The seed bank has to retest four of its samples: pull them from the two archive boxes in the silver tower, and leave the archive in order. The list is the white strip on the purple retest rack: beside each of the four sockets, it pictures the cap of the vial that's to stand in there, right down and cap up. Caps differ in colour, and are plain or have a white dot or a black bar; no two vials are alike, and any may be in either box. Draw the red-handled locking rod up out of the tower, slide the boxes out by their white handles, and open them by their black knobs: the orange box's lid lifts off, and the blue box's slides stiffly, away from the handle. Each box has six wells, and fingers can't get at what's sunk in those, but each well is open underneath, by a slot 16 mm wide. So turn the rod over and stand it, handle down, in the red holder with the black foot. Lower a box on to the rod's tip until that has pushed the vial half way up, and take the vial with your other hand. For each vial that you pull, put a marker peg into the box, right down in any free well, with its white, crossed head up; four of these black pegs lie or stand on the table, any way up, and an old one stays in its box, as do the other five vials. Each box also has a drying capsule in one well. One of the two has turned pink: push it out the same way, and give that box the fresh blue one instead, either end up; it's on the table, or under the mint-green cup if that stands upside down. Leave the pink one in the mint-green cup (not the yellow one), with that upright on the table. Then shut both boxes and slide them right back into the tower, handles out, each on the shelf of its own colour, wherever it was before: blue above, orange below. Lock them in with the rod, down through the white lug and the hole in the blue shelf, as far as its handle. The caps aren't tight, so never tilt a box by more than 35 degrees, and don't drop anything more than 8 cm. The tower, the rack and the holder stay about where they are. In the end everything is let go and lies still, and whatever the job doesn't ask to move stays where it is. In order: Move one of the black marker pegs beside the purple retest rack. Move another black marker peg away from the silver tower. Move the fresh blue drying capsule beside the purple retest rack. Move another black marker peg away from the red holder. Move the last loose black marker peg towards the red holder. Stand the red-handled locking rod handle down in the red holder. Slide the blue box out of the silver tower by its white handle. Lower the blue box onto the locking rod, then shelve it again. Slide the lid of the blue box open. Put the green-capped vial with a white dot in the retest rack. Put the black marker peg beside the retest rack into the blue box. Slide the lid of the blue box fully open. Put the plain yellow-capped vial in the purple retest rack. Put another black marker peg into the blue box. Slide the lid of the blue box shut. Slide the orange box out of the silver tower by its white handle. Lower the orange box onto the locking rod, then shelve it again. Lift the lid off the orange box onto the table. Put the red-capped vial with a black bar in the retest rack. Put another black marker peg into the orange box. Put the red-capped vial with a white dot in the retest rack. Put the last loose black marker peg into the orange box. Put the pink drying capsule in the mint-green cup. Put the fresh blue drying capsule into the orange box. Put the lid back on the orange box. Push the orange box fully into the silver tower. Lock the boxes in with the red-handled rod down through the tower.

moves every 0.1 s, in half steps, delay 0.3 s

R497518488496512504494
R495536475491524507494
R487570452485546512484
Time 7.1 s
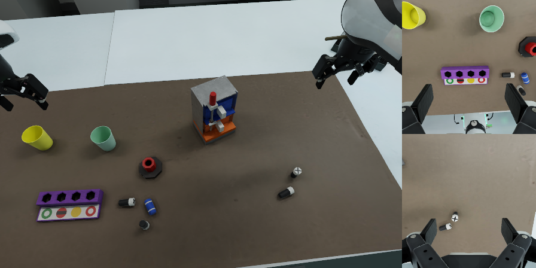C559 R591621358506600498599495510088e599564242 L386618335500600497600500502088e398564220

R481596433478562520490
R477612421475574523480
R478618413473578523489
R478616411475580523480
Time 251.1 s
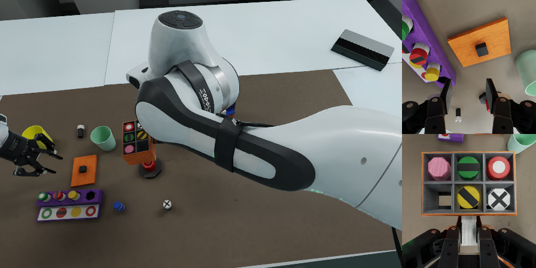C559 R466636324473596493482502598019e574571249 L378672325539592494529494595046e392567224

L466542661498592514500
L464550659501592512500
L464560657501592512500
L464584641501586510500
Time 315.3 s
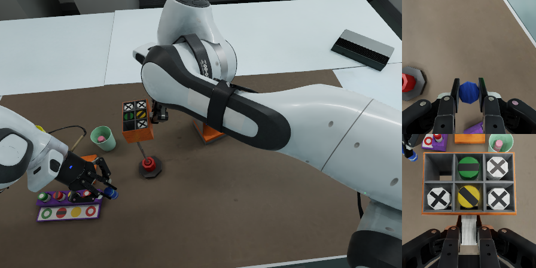C559 R462636341465593492482502598019e569578259 L433656294552583479463500407026e397562194

L496336518501504508490
L504340533501506508490
L525366567501514508490
L543392599499522508490
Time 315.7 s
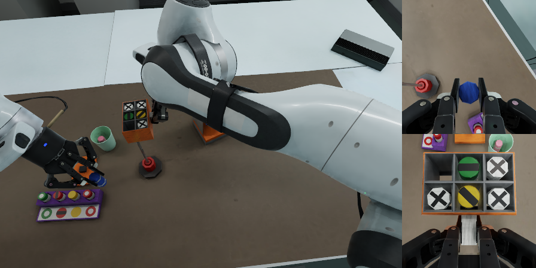C559 R462636341465593492482502598019e569578259 L433629295552583479461501408026e397562191

L561438636497528508490
L574474659495532507490
L576506664493534507490
L575520655495536506490
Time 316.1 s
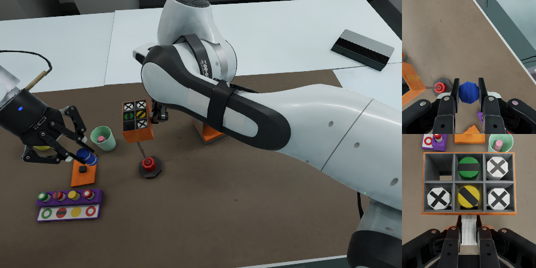C559 R462636341465593492482502598019e569578259 L438608303549584477453504412026e398563202

L551530615498528504490
L530536574500518502490
L510520537502510500490
L499502512504506500490
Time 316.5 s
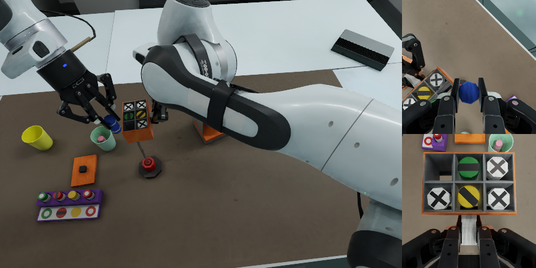C559 R462636341465593492482502598019e569578259 L449611324543584467440499420026e403567227

L494488499
L494486497
L494490495
L494494495
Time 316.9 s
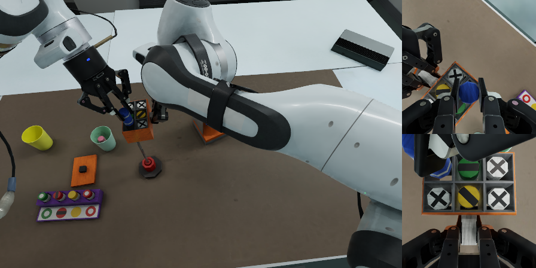C559 R462636341465593492482502598019e569578259 L451615329542584465437499422026e405571238

L494498495
L494498495
L494498495
L496500496
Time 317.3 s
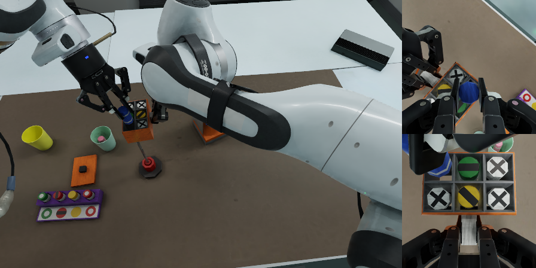C559 R462636341465593492482502598019e569578259 L451614329542584466437500423026e405571237

L498500496
L498502496
L500504496
L500504498
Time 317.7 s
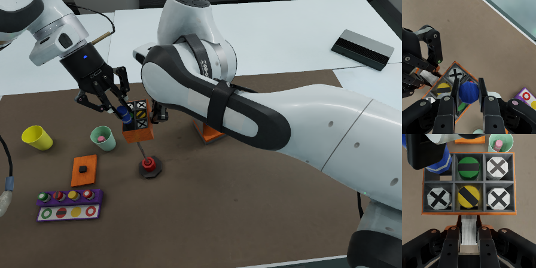C559 R462636341465593492482502598019e569578259 L451613329541585466436500423026e405571237

L500504498
hold
hold
hold
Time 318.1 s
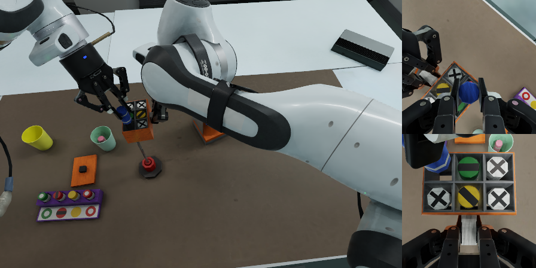C559 R462636341465593492482502598019e569578259 L451613328541585466436500423026e405571237

hold
hold
hold
hold
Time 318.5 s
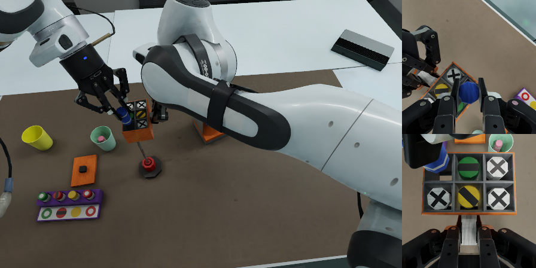C559 R462636341465593492482502598019e569578259 L450613328541584466436500423026e404571237

L502504502492500497490
L502506500486500496490
L504508498483500494490
L508510503481500494490
L511510507485498494490
L513508512489498495490
L515506514493498495490
L515502512493498495490
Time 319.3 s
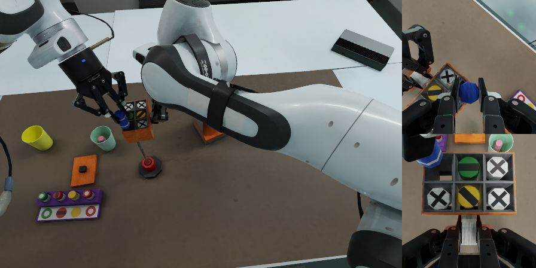C559 R462636341465593492482502598019e569578259 L449615326541582461436496423026e404571238

L515500512494498495490
L513500512494498495490
L513498512494498495490
L513498512494498495490
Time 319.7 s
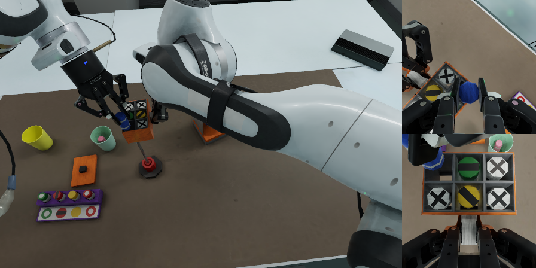C559 R462636341465593492482502598019e569578259 L449617326542582460436495423026e404572239

L513498512494498495490
L513498512494498495490
L511500511494498497490
L507498509
L505496507
L504496504
L500496500
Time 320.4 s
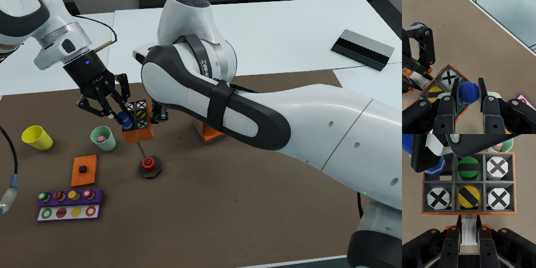C559 R462636341465593492482502598019e569578259 L451617327543580459436495423026e404573240

hold
hold
hold
hold
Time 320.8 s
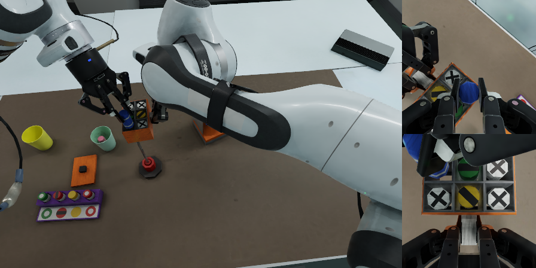C559 R462636341465593492482502598019e569578259 L451616328543580458437494423026e405574242

hold
hold
hold
hold
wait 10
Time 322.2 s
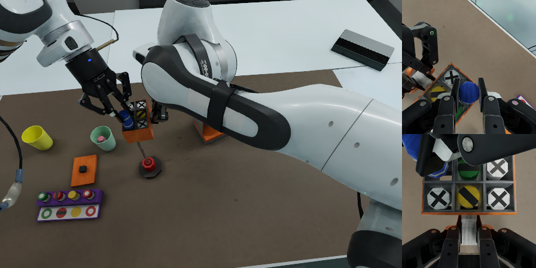C559 R462636341465593492482502598019e569578259 L451617328543580458437494423026e404574242

hold
L500502504
L502502504
L502502504
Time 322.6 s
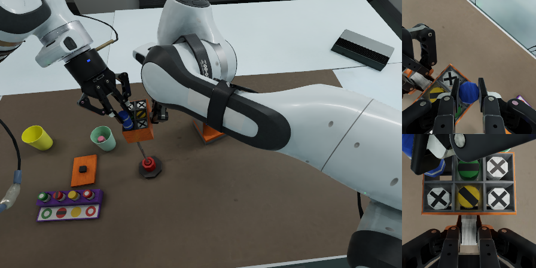C559 R462636341465593492482502598019e569578259 L451616327543580458437494423026e404573241

L499504506
L499508508
L499510506
L499512506
L498514504
L498514504
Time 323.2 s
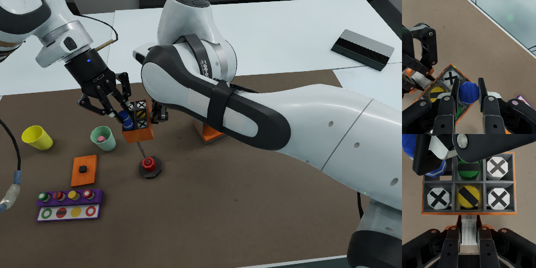C559 R462636341465593492482502598019e569578259 L451617328544580458437494423026e404573241

L498514504
L496514504
L498514504
L498514502
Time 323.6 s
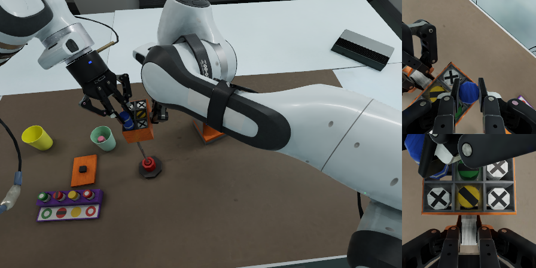C559 R462636341465593492482502598019e569578259 L451618328544580458437494422026e404573241

L498516502
L500520500
L500518498
L500518498
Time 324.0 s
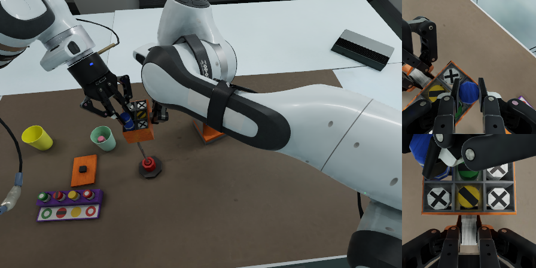C559 R463636341465593492482502598019e569578259 L451620328544580458438493422026e404573241

L500518496
L500514496
L500508496504504500490
L500504496504506500490
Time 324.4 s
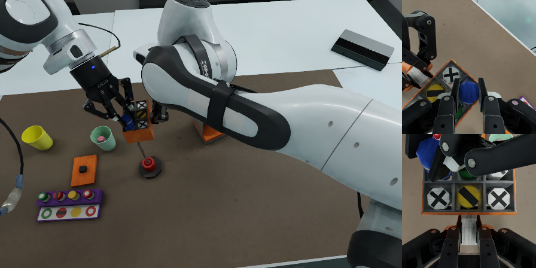C559 R463636341465593492482502598019e569578259 L451622328544579458438493422026e404573241

L500502496504506500490
hold
hold
hold
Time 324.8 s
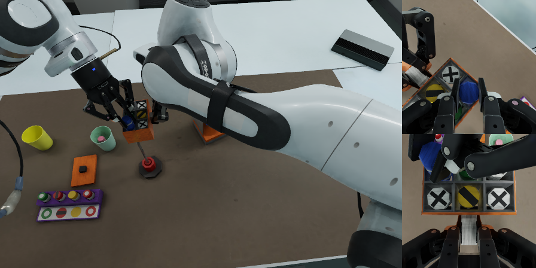C559 R463636341465593492482502598019e569578259 L451623328545579458438494422026e404573241

hold
hold
hold
hold
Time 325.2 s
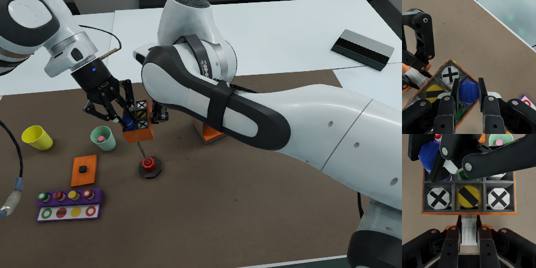C559 R463636341465593492482502598019e569578259 L451623328544580459436495423026e404573240

hold
L500502500498500500514
L500500500498500500514
L500500500498500500514
L500500500498500500507
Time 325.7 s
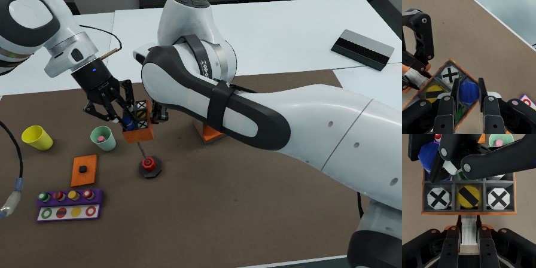C559 R463636341465593492482502598019e569578259 L451623328543580459436495423026e405573240

L498498502
R502504498 L496496504
R502504498 L494474503
R502504498 L492454503500496500500
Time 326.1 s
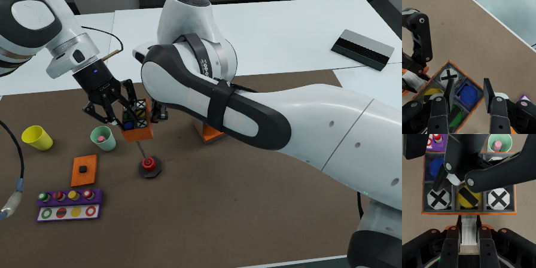C559 R462635341465593492482501598019e569578259 L451624327543580458436495424040e405573240

R502504498 L455446505502478502500
R502504498 L419446507503460506500
R502504498 L373458502505446507500
R502504498 L343470496507436507500
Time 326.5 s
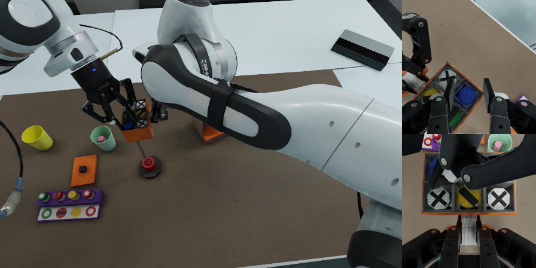C559 R462635341465593492482501598019e569578259 L450621327543580459437494423040e404572239

R502504498 L330492489509432509500
R502504498 L329508483509432509500
L339534482507434509500
L347552483507436509500
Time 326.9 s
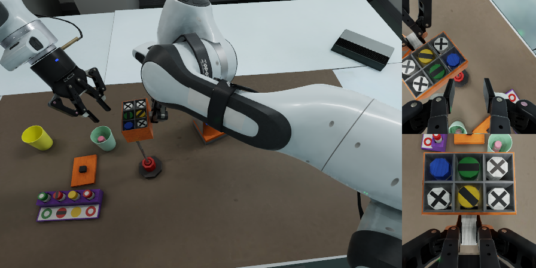C559 R462636341465593492482501598019e569578259 L429615329549583474460495408040e399568230

L369590485505442509500
L389616487505450509500
L427644490503462506500
L457660491502472504500
